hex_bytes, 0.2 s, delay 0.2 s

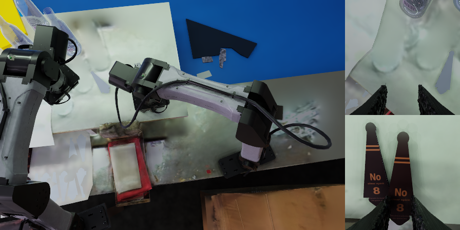R -51 717 261, -2 99 16, 98 -1 21, 26. L -307 635 271, -26 94 21, 63 0 77, 37. Camera 851, 2 96 29, 100 -2 0

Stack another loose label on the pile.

8027FB802800800800C63800800800800800800998
